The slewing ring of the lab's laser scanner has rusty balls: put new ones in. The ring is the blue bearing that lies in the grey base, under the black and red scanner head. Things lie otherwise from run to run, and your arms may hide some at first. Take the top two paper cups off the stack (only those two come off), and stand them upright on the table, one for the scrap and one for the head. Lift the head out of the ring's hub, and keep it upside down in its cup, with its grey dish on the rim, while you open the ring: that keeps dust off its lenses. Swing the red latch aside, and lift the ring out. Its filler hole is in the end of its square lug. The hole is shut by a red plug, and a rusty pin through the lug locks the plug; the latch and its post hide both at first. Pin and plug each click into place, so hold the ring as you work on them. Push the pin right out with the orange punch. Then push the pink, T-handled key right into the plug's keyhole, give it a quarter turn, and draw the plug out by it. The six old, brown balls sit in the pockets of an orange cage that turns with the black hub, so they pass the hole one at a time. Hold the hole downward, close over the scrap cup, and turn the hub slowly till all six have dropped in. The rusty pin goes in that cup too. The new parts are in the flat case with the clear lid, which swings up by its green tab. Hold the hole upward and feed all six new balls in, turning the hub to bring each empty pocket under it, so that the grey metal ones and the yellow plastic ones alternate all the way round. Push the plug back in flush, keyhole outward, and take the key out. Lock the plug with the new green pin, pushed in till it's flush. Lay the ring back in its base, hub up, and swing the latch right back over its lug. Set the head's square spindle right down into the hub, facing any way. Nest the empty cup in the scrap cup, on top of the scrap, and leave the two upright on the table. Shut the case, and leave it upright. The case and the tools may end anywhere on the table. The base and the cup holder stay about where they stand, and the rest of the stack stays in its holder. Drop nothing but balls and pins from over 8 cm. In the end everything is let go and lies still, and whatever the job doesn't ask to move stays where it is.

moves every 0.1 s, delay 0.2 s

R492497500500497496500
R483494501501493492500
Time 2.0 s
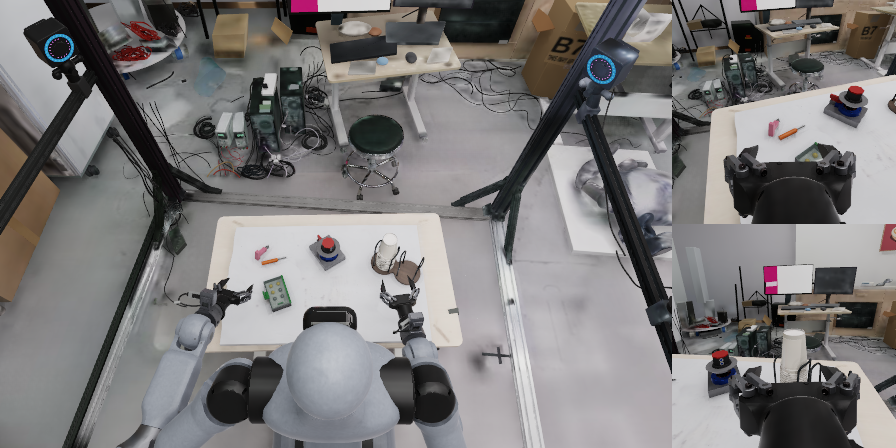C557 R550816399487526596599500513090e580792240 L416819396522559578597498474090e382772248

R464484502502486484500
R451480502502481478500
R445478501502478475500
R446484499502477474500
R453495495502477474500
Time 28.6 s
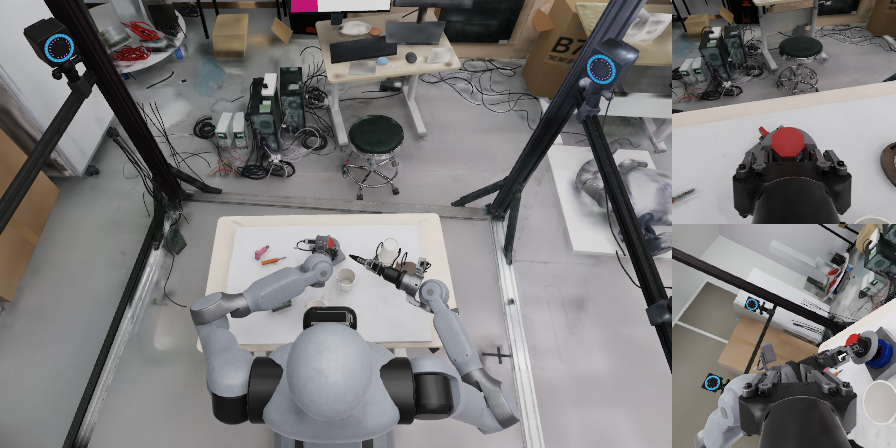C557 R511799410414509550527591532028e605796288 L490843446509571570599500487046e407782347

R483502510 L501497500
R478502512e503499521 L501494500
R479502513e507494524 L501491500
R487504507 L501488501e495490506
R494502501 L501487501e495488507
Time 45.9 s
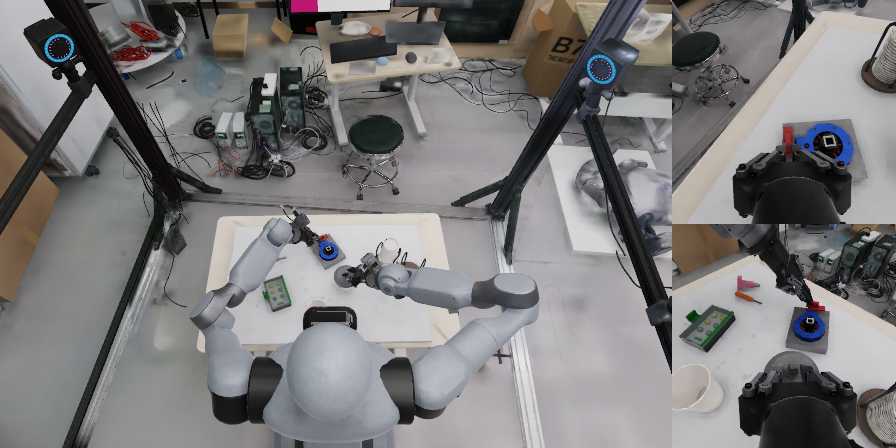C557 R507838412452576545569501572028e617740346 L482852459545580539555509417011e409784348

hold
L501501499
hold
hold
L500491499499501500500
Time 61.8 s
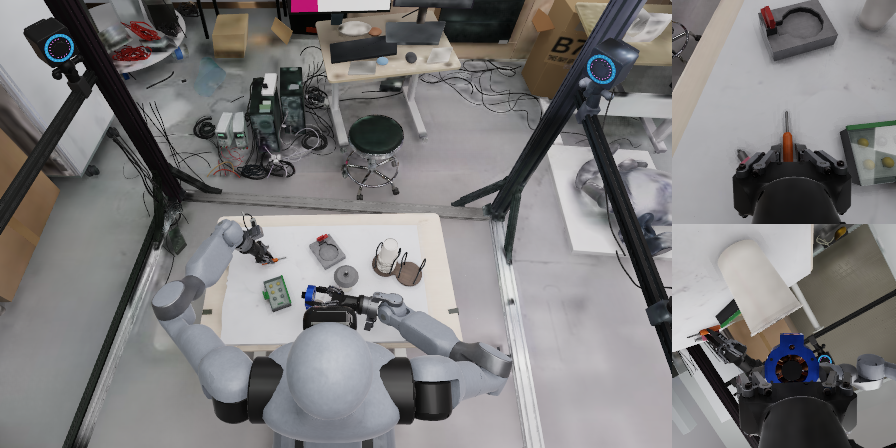C557 R473825384402500518484450415076e608791312 L434864438539591511529500404014e387763346

L500501498500500500487
L500501499500500500487
hold
L499494499
L499488499
L500475496
L502467493500501500490
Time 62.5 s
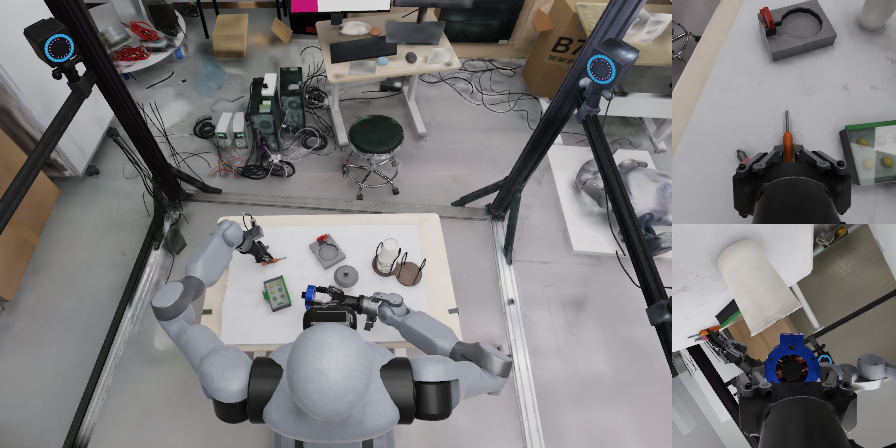C557 R473825384402500518484450415076e608791312 L433862438539592511529500404014e385761345

L507465481501505499490
L511469469501509499490
L515475453500512500490
L518478446500514500490
L520479441500515500490
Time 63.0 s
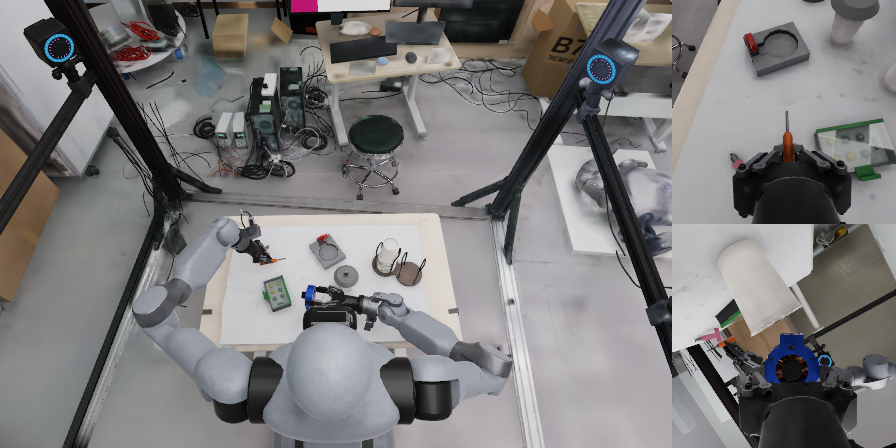C557 R473825384402500518484450415076e608791312 L436848426540592508520500402014e377755337

L519480440500514500490
L520480439500514500490e483493473
L519480439500515500490e485494474
L522480444500514499490
L522482449500512499490
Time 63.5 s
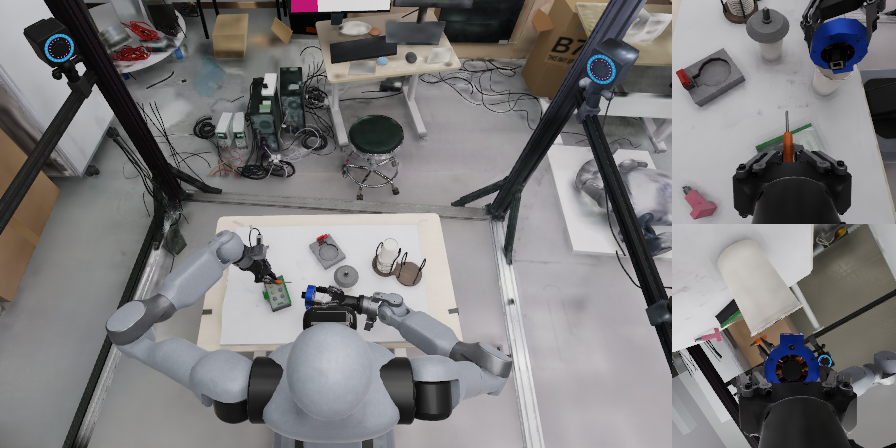C557 R473825384402500518484450415076e608791312 L446838397540592498495500400014e368750326

L523489466500507500490
L522495482500503500490
L515499493
L505500497
hold
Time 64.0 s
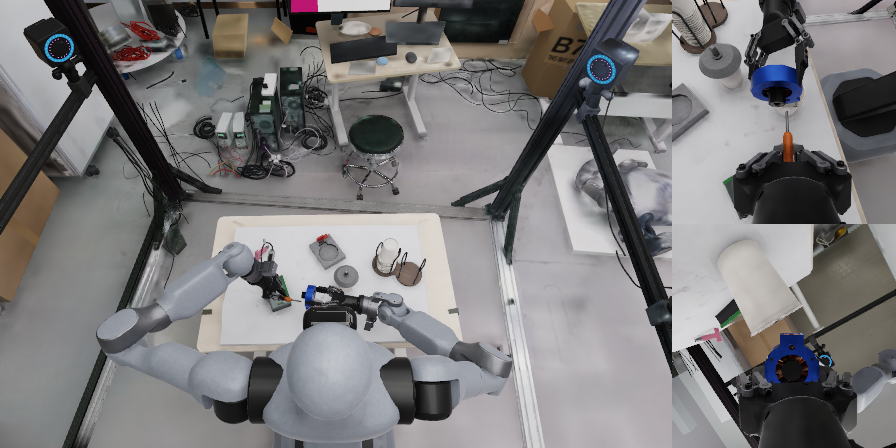C557 R473825384402500518484450415076e608791312 L456833383540591493484500401014e366748321

hold
L502500499
L503501498
L506501498500500499490
L508502498
L509501497
L509500497500500499490
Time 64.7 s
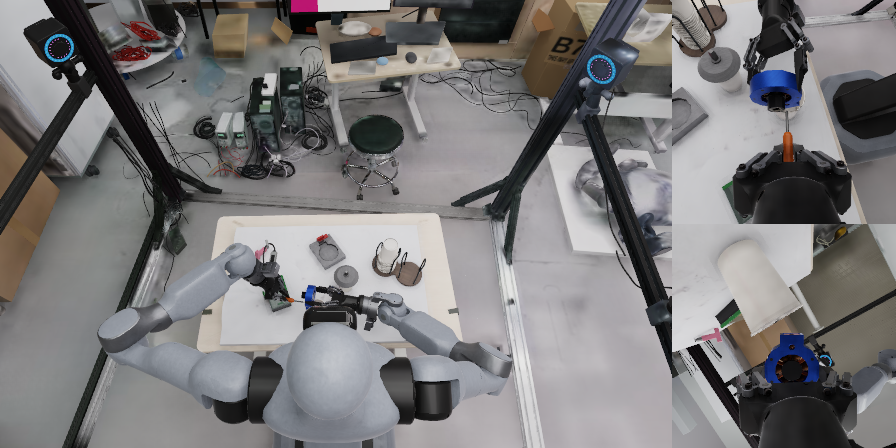C557 R473825384402500518484450415076e608791312 L457834383541591494484500401014e366749322

L508500497
L508500498
L510499498
L511499497
L510499497
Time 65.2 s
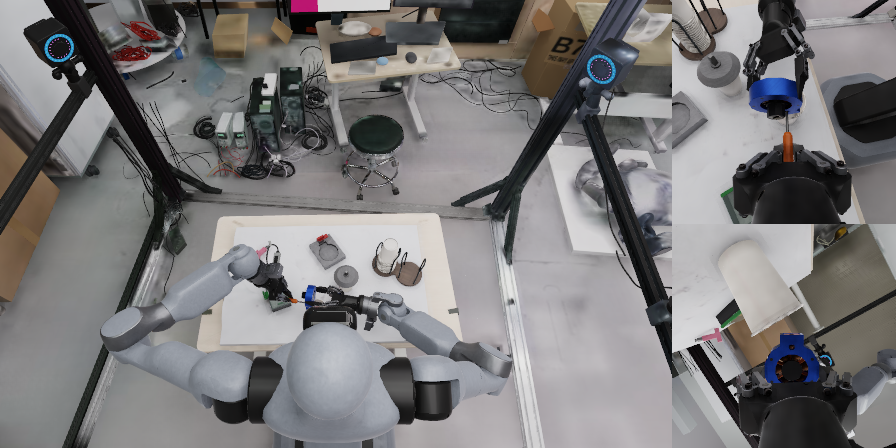C557 R473825384402500518484450415076e608791312 L461834383541591494485500401015e367750323

L510500497
L511499497
L509500497
L507500498
L505500498
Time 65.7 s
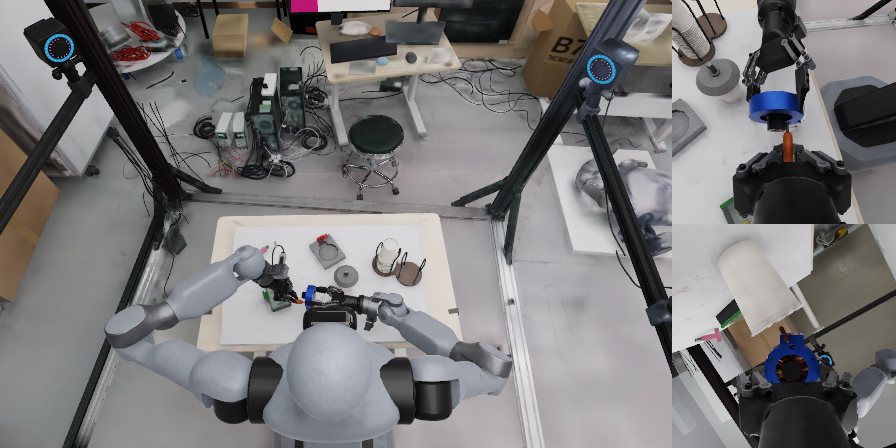C557 R473825384402500518484450415076e608791312 L465834382541591494485500401015e368751325

L502499499
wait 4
L499500500
L497500500
L491500501
L486500502
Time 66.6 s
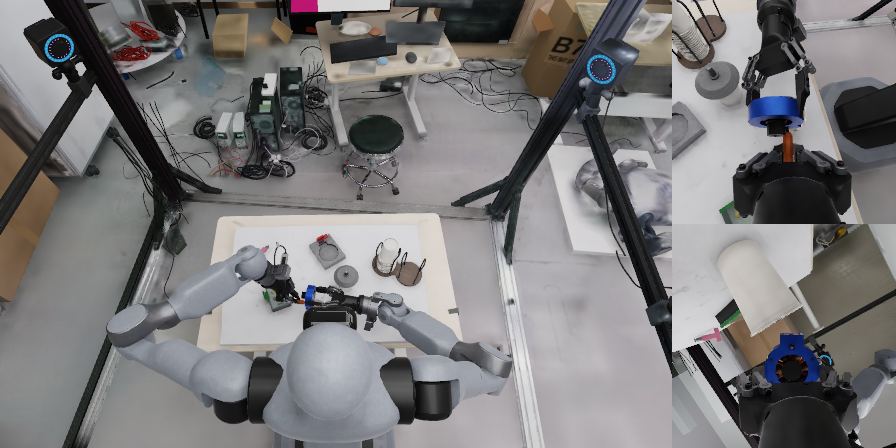C557 R473825384402500518484451415076e608791312 L466834382541591494484500401015e369751326

L483501504
L482501504
L478501506
L474502508
L476510525500494500490
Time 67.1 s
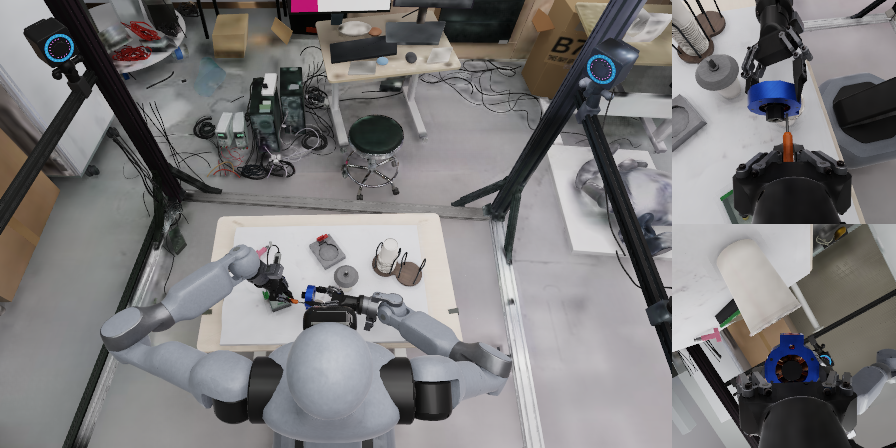C557 R473825384402500518485451414076e608791312 L459834382541591493483500401015e367750323

L480517541500490500490
L485523552499487500490
L486524556499486501490
L486526558500486501490
L486525558500486501490
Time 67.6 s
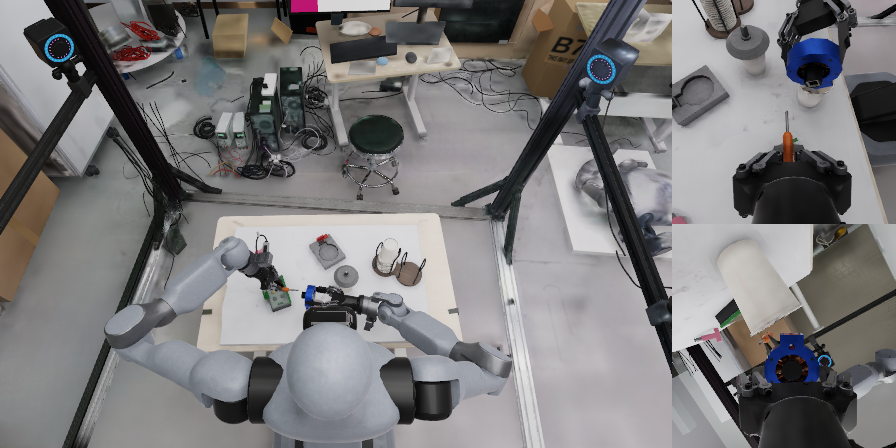C557 R473825384402500518484450415076e608791312 L450842401542591499499499400015e370753327

L485525558500485501490
L485524558500485500490e526522523
L486524552500487500490e527521522
L487526546500488500490
L490525532500492501490
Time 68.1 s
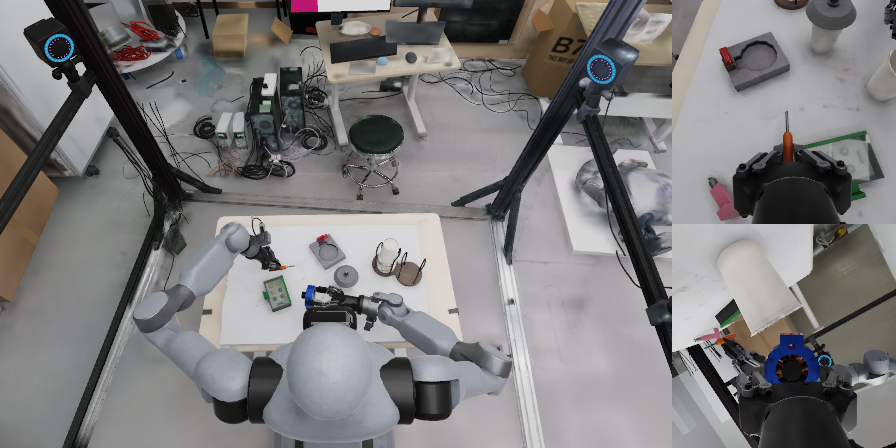C557 R473825384402500518484450415076e608791312 L443854428540591509521500402015e381761339

L492523520500495501490
L495517509
L496514502
L497508500500499500519
L498504499500499500519
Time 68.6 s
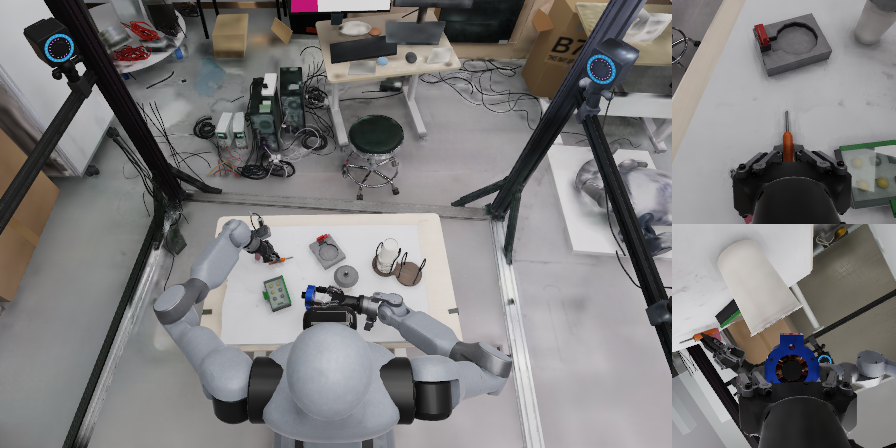C557 R473825384402500518484450415076e608791312 L441863437539591512529500404015e388766345

L498501500500500500516
hold
L498500501
L498501500
hold
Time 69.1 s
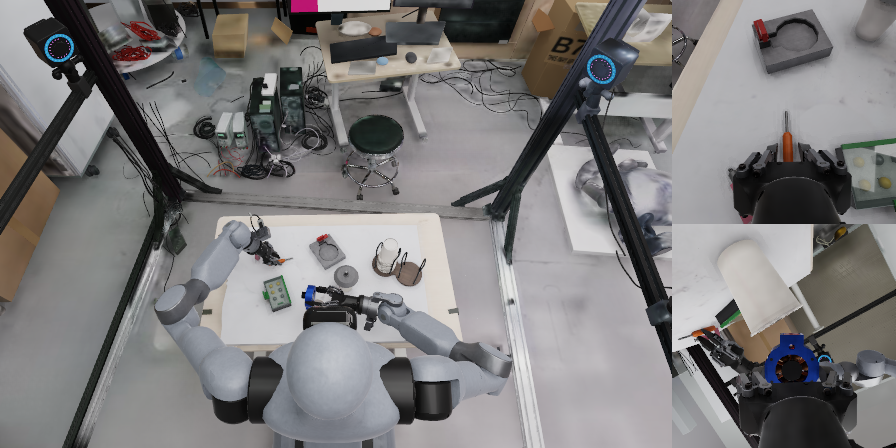C557 R473825384402500518484450415076e610789311 L441864437539591512529500404032e388766344

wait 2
R502491496496502498490 L498493500
R504482492493504497490 L497486500
R504465487488506496490 L494471496500500499507
R504457487483508495490 L493462492500500499507
R505462498481509494490 L489454483501499498505
R504473511480510493490 L490452475501500496500
R505487525480511492490 L486453471500498496500
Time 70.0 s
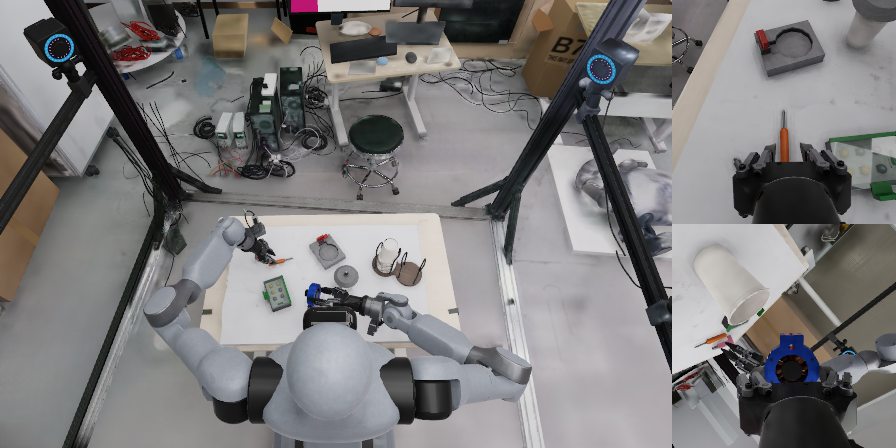C557 R477814383406518530466432435076e616783308 L437850433540591512530499405038e381761339

R505493533481511493490 L486455472500496496500
R504497537481511493490 L482465483501487497500
R505498538481511493490 L478475495501479497500
R505498539481511492490 L481494508500477499500
R506500540481511492490 L484508518500477501500
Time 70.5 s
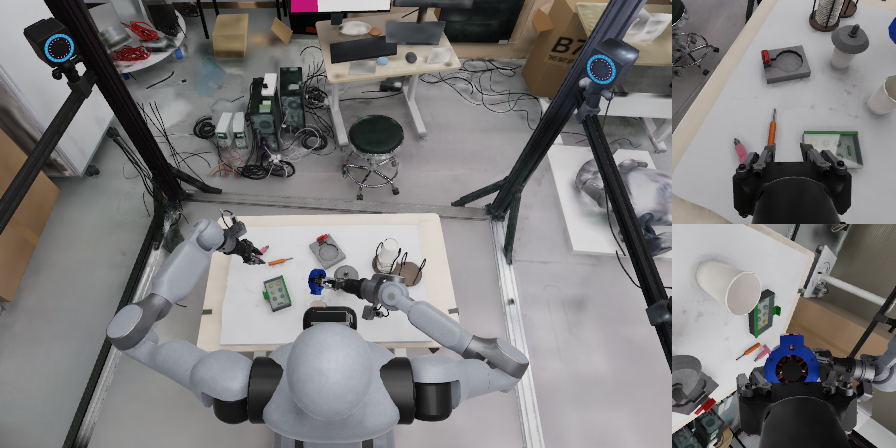C557 R480814398419546536444421474076e612783317 L428831424543588521548497412038e369752327

R506499542481511492490 L492525528499480502500
R508501544479512492490 L489538534497482505500
R508500547478513491490 L491540536497484505500
R508502549477514490490 L491537534498486505500
R507502546478513491490 L492526524498490503500
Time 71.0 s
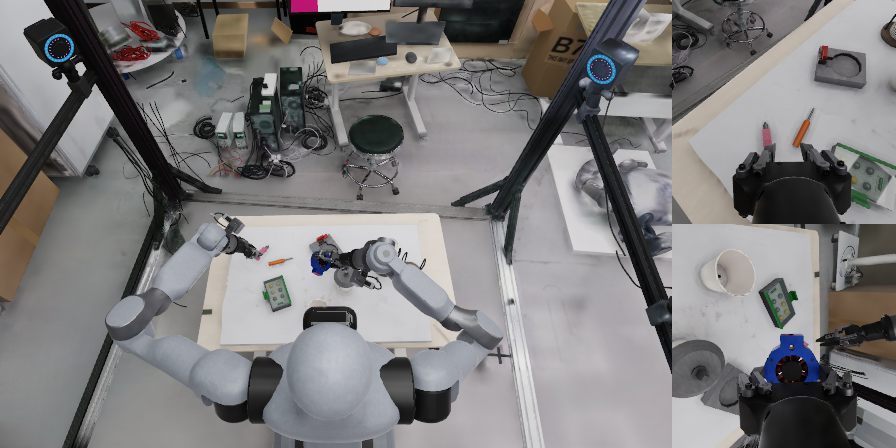C557 R484816417436572528430431518076e598783339 L423843439530590533576498435038e370747331

R508503543479512492490 L495517515499493502500
R507503532485509494490e479468537 L494506508500496502500
R505501522491506496490e492469526 L499502502e503489507
R505502511496503497490 Le501489505
R502501505
